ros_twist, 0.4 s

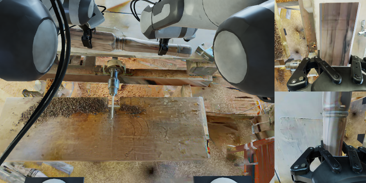R 611 -104 110, 2 7 -100, -100 8 -1, 52. L 639 212 132, 1 7 -100, 100 -9 0, 68. Camera 77 12 840, 40 -1 -92, 0 -100 1

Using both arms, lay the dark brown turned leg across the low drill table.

right_twist: {linear: {x: 0.000, y: -0.001, z: 0.068}, angular: {x: -0.04, y: 0.01, z: 0.00}}
right_gripper: {position: 0.012}
left_twist: {linear: {x: 0.001, y: 0.002, z: 0.055}, angular: {x: -0.04, y: 0.01, z: 0.01}}
left_gripper: {position: 0.027}
